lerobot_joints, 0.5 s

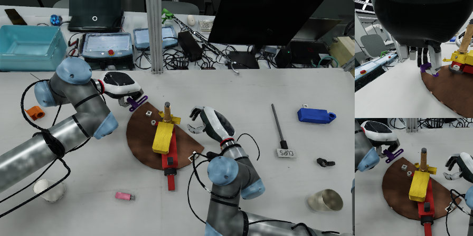R joints 24 -57 98 -223 -38 -53, 588 -145 127, 27 88 -39, 96 -28 4, 34, tips -29 111 191, -30 160 192, -52 159 185, -19 106 114, -62 116 85. L joints -47 -142 -74 31 102 115, 702 108 114, -33 -37 -87, -75 67 0, 17, tips -65 -110 173, -62 -149 175, -84 -159 173, -37 -102 119, -79 -117 77. Camera 186 -29 844, 50 -7 -86, -6 -100 5
{"right_j1.pos": 23.6, "right_j2.pos": -56.9, "right_j3.pos": 97.5, "right_j4.pos": -222.7, "right_j5.pos": -38.2, "right_j6.pos": -52.7, "right_grip.pos": 32, "right_thumb_x.pos": -29.4, "right_thumb_y.pos": 111.1, "right_thumb_z.pos": 190.5, "right_index_x.pos": -30.1, "right_index_y.pos": 159.7, "right_index_z.pos": 191.8, "right_middle_x.pos": -51.5, "right_middle_y.pos": 159.3, "right_middle_z.pos": 185.0, "right_ring_x.pos": -18.6, "right_ring_y.pos": 106.0, "right_ring_z.pos": 113.9, "right_little_x.pos": -62.2, "right_little_y.pos": 116.1, "right_little_z.pos": 84.8, "left_j1.pos": -47.4, "left_j2.pos": -142.0, "left_j3.pos": -74.3, "left_j4.pos": 30.7, "left_j5.pos": 102.3, "left_j6.pos": 115.4, "left_grip.pos": 16, "left_thumb_x.pos": -65.4, "left_thumb_y.pos": -110.3, "left_thumb_z.pos": 173.3, "left_index_x.pos": -62.5, "left_index_y.pos": -148.9, "left_index_z.pos": 174.8, "left_middle_x.pos": -83.7, "left_middle_y.pos": -159.0, "left_middle_z.pos": 172.9, "left_ring_x.pos": -37.0, "left_ring_y.pos": -101.9, "left_ring_z.pos": 119.1, "left_little_x.pos": -79.5, "left_little_y.pos": -117.0, "left_little_z.pos": 76.9}

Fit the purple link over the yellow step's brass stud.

{"right_j1.pos": 23.6, "right_j2.pos": -56.9, "right_j3.pos": 97.5, "right_j4.pos": -222.7, "right_j5.pos": -38.2, "right_j6.pos": -52.7, "right_grip.pos": 38, "right_thumb_x.pos": -29.5, "right_thumb_y.pos": 111.3, "right_thumb_z.pos": 190.4, "right_index_x.pos": -30.1, "right_index_y.pos": 159.5, "right_index_z.pos": 191.7, "right_middle_x.pos": -51.5, "right_middle_y.pos": 159.2, "right_middle_z.pos": 184.9, "right_ring_x.pos": -18.5, "right_ring_y.pos": 106.1, "right_ring_z.pos": 113.8, "right_little_x.pos": -62.2, "right_little_y.pos": 116.1, "right_little_z.pos": 84.7, "left_j1.pos": -49.6, "left_j2.pos": -145.1, "left_j3.pos": -70.4, "left_j4.pos": 25.4, "left_j5.pos": 113.4, "left_j6.pos": 119.8, "left_grip.pos": 0, "left_thumb_x.pos": -65.3, "left_thumb_y.pos": -110.3, "left_thumb_z.pos": 173.3, "left_index_x.pos": -62.4, "left_index_y.pos": -148.8, "left_index_z.pos": 174.7, "left_middle_x.pos": -83.7, "left_middle_y.pos": -159.0, "left_middle_z.pos": 172.9, "left_ring_x.pos": -36.8, "left_ring_y.pos": -102.0, "left_ring_z.pos": 118.9, "left_little_x.pos": -79.5, "left_little_y.pos": -117.0, "left_little_z.pos": 76.9}
